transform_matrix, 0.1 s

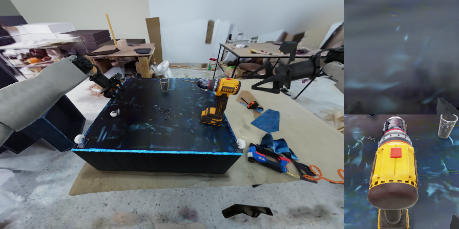R 550 -259 250, 31 85 -44, 94 -34 0, 89. L 698 356 99, 16 -51 -84, -97 6 -23, 65. Base. Head 0 43. Camera 157 62 450, 72 0 -69, -1 -100 -1
right matrix: 0.152 0.939 0.309 0.550 0.408 -0.344 0.845 -0.259 0.900 -0.002 -0.436 0.250; gripper: 0.089
left matrix: -0.167 -0.972 0.165 0.698 -0.857 0.061 -0.512 0.356 0.487 -0.227 -0.843 0.099; gripper: 0.065
base: 0.000 0.000 0.000
head: 0.000 0.756

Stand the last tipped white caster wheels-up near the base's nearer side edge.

right matrix: 0.152 0.939 0.309 0.550 0.409 -0.345 0.845 -0.259 0.900 -0.002 -0.437 0.250; gripper: 0.090
left matrix: -0.124 -0.979 0.165 0.683 -0.815 0.006 -0.580 0.363 0.566 -0.206 -0.798 0.094
